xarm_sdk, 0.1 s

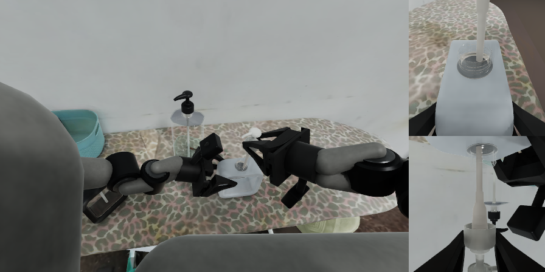R 339 -40 204, 72 59 -38, -63 78 2, 30. L 342 -4 82, 11 -92 -38, -99 -12 0, 50. Base. Camera 64 61 509, 70 -1 -72, -1 -100 0
right.set_servo_cartesian([339.1, -39.9, 203.8, 176.5, 67.9, -144.5])
right.set_gripper_position(281)
left.set_servo_cartesian([342.3, -4.2, 81.9, -179.8, -67.6, -83.3])
left.set_gripper_position(474)
base.move(0.0, 0.0, 0.0)

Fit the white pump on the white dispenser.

right.set_servo_cartesian([337.9, -37.6, 197.9, 175.1, 67.8, -145.9])
right.set_gripper_position(230)
left.set_servo_cartesian([342.4, -4.1, 81.9, -179.8, -67.5, -83.2])
left.set_gripper_position(376)
